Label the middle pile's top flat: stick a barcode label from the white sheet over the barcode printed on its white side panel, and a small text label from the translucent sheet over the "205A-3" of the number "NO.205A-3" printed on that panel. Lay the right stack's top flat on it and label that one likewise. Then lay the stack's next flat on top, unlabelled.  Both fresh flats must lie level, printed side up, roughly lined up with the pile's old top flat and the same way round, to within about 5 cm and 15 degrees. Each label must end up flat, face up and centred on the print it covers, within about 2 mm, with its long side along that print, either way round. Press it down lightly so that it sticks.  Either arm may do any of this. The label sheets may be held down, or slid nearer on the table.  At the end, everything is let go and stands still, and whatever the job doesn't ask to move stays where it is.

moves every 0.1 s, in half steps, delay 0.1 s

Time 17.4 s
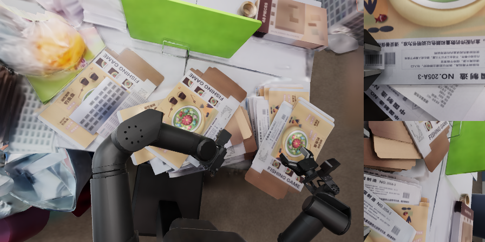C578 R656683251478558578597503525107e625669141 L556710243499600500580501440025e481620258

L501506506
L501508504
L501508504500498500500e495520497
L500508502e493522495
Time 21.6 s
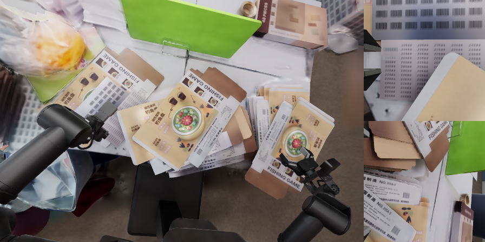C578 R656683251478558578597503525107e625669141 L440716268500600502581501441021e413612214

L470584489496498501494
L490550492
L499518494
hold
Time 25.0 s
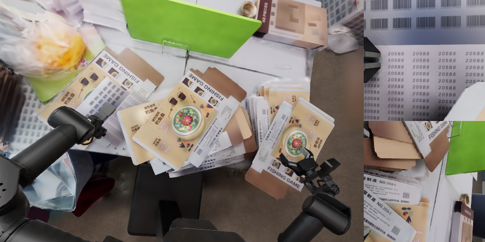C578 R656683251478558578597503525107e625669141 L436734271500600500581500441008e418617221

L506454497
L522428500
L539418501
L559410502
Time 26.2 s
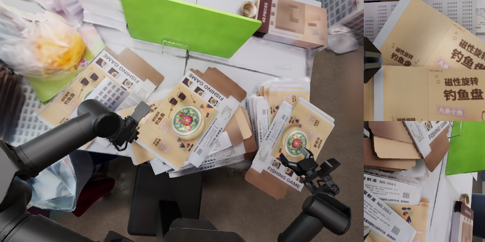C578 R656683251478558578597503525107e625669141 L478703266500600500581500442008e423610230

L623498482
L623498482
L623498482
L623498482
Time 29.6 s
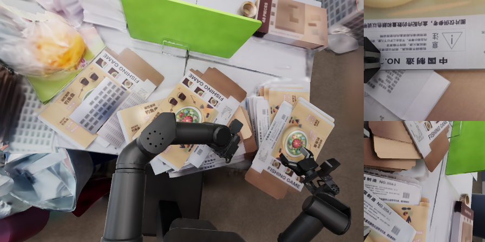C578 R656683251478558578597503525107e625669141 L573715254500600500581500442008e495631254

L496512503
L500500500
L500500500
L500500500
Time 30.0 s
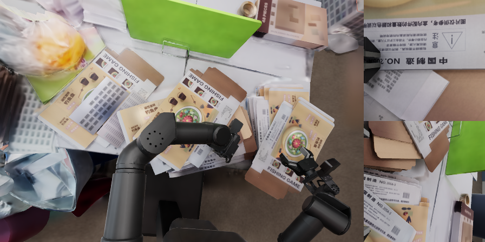C578 R656683251478558578597503525107e625669141 L573715254501600500582500442008e496631254

hold
hold
hold
R495506485503522518491 L500500498500500500517
R492514469505542538491 L500498498500500500517
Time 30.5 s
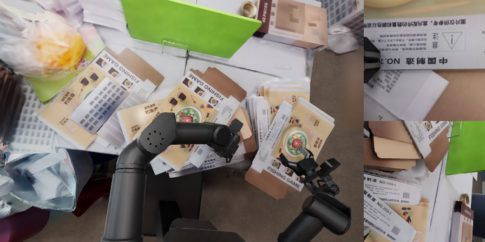C578 R656684251479557579597505522106e622670141 L573715254500600500582500442010e496631254

R489514461506550546484 L500488500500500500513
R494508465508552543489 L498476502
R492508465510552543485 L451470521
R492510465510550545490e453484443 L403470538
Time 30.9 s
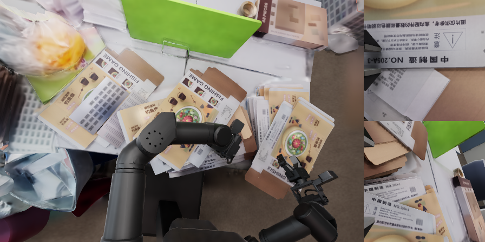C578 R654687244491549587593536489089e604676143 L572712254500600500581500442024e493629254

R497518450504552546485 L377472548
R498526441503560552489e488420352 L384470543
R496532432503568560484e480402343 L384472543
R494542422500572569489e476392352 L382474545
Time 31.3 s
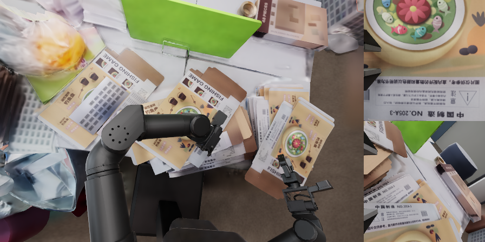C578 R652686240505541591576557470072e598670130 L548707262500600500581500442024e473624256

R493552418496572570485e474392377 L380482546
R485554428496560560489e478408412 L380488546
R474536448501548551484 L378494544500500500500
R476526456502546546489 L378496546e428472470
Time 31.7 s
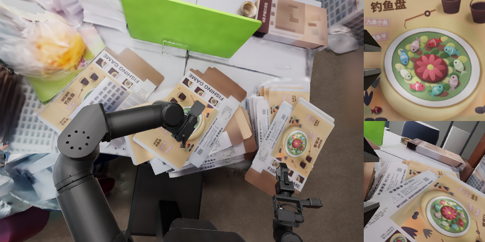C578 R652693227528546584525581447054e594653109 L524704270500600500581500441024e454619252

R480522457505546542486e490450467 L378498546e434474469
R476524458507542539491e497454470 L374498547
R461528452507528529491 L374500545
R452528450509518517495 L376498546
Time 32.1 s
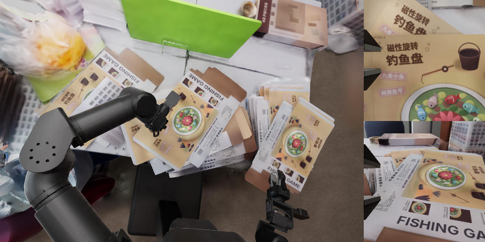C578 R649697219539552576484585450039e591643103 L499704279500600500581500441024e441615246

R446534438509512506500e490432467 L378496546
R439536434510504500500e497430470 L378496546
R432544429508500499500 L380496544
R436544428508500497500 L379498542500500500500e472474479
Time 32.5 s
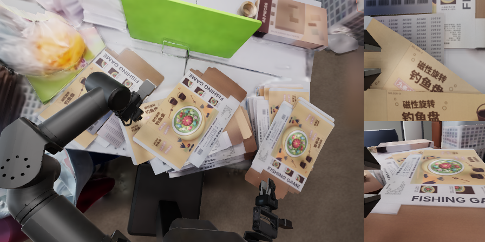C578 R638702208543545578479589460035e588632098 L474705288500600500581500441024e433613240

R437542430509500494500e496462489 L378498542e476472482
R437542430509500494500e504474491 L374498543
R458530459 L377506538
R483514485 L380516534
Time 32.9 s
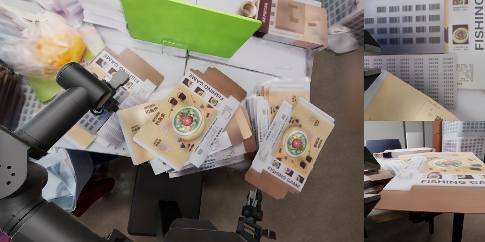C578 R627709195545537581483593467035e587625096 L450705297501600500580499440024e429610237

Re540498497 L385536525500498502506
Re552498497 L387554516500498502506
R494500503 L399570506498498500508
L413576503498498500505
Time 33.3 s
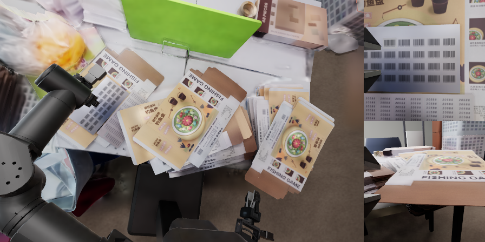C578 R626710194545537581482593467035e592624095 L428713303501600501580500440030e429613236

Re547500502 L443580500
Re563500501 L465584496
R495500505 L489552494
L497518494
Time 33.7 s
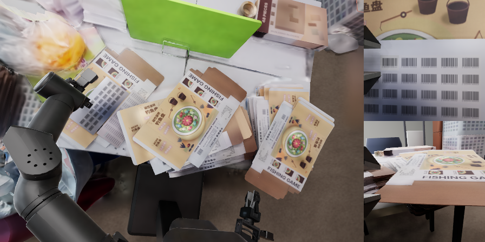C578 R626710194545537581482593467035e597624095 L418727304501600500581500441033e434622239

hold
hold
hold
hold
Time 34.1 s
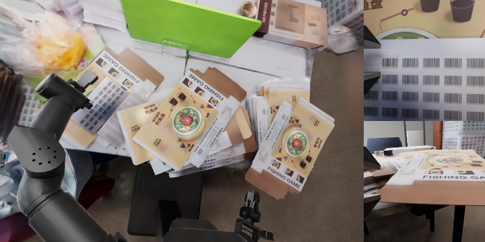C578 R626710194545537581482593467035e598625095 L417728304500600500581500441033e434623240

hold
hold
hold
hold
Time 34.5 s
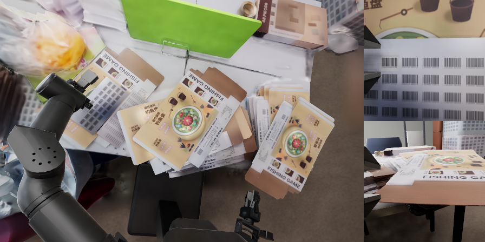C578 R626710194545537581482593467035e598627096 L418728304501600500581500441033e434623240

R503526508522504486500
R507554515544510474500
R508572521545512478500
R512562530539508481500e510618567
R518540535524504488500e536582554
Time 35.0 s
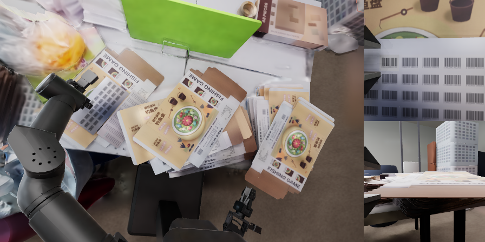C578 R628718197554506584496600495035e594643103 L418728304501600500581500441033e434623240

R518522542513498494500
R519506537508500499500
R522504533
R514502520500500500465e532508510
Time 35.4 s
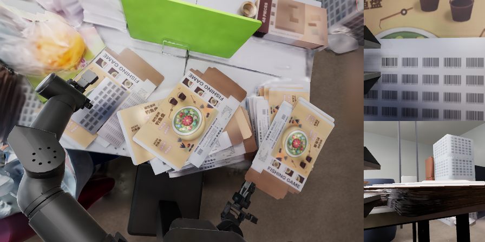C578 R631722204555496584500600505035e599654110 L418728304501600500581500441033e435623240

R505500505498500498465e529502505
R496500503500498500477
hold
hold
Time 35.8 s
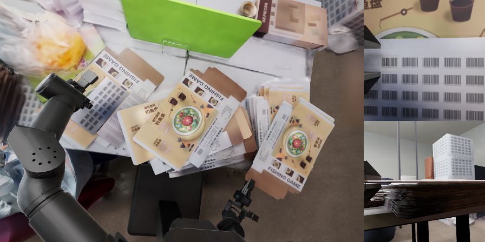C578 R633722206555496584500600505005e603655112 L418728304501600500581500441033e435623240

hold
hold
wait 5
R506486487500496498497
R511474472500492498497
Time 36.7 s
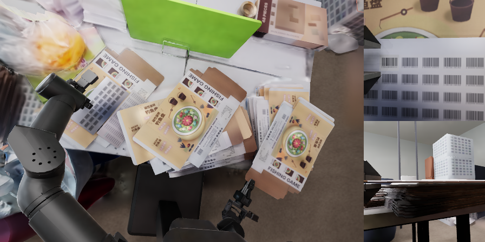C578 R633722205554496584500600505005e604654111 L418728304501600500581500441033e435623240

R521484446500486498497
R526498430500482500497e557452480
R533506421498480498497e558454486
R530508419496480499497
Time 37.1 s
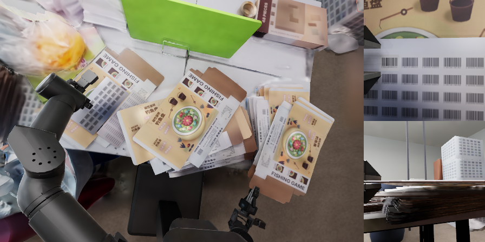C578 R637719195545493589500600507005e612647108 L418728304501600500581500441033e435623240

R532510417496480499497
R534508419498480498497
R534508419498480498497
R532508419496482499497
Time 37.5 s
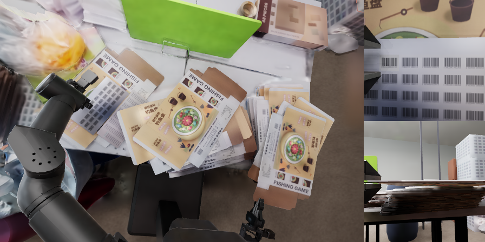C578 R643720180531493595500600507005e622640107 L418728304501600500581500441033e435623240

R533510421496482499497
R531510421498480498497
R527514434496482499497e511514514
R525518445496486499497e500522514
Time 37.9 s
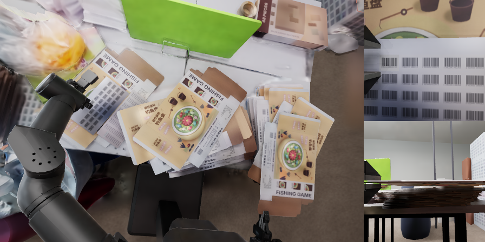C578 R649721164517494598500600506005e628639110 L418728304501600500581500441033e435623240

R524516451498490498497
R521520456498490498497
R512514476498494498497
R505508495
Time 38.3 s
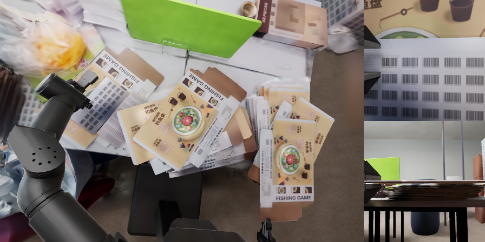C578 R653724155509495599500600505005e629644114 L418728304501600500581500441033e435623240

hold
hold
hold
R500502500500500500531
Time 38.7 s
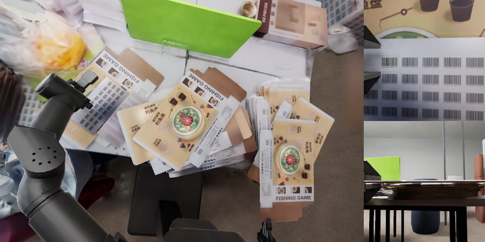C578 R653724155508495600500600505005e629645114 L418728304501600500581500441033e435623240

R500502500500500500531
R500500500500500500524
R498500498500500500507
hold
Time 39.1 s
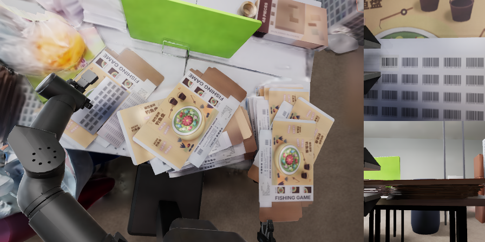C578 R653725155508495600500600505033e628645114 L418728304501600500581500441033e435623240

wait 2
R477500508498528500500
R453498519496556501500
R434492516497568505500
R440490519498568502500
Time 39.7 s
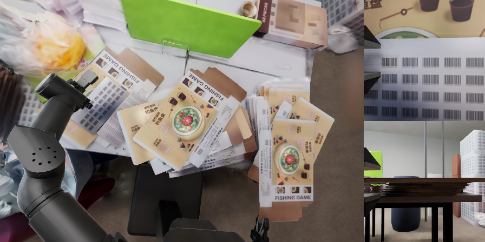C578 R647725157533498594502600502034e618642107 L418728304501600500581500441033e435623240

R457492534500566502500
R472494546500566502500
R495492564502566502500
R512492577504568501500
